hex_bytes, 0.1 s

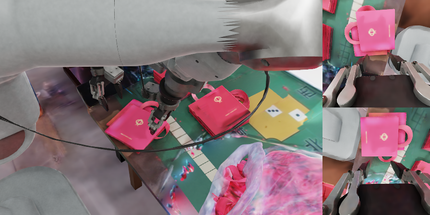R -7 687 568, -20 97 14, 56 -1 83, 61. L -150 691 666, 18 98 -12, -57 1 -82, 61. Camera 778, 0 73 68, 100 0 0

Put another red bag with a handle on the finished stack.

7E77E08838008008006597DA80C8998027FC80864A
